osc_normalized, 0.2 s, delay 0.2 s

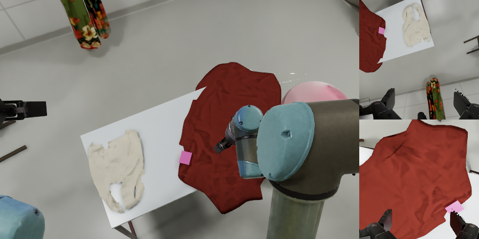R 482 -159 245, 16 2 -99, -53 84 -7, 87. L 377 351 772, 47 -2 -88, 1 100 -2, 88. Camera 74 52 1335, 42 -3 -91, -6 -100 0

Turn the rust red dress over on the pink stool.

[-0.300, 0.102, -0.235, -0.050, 0.023, 0.100, -0.99, 0.000, 0.000, 0.000, 0.000, 0.000, 0.000, -1.00]
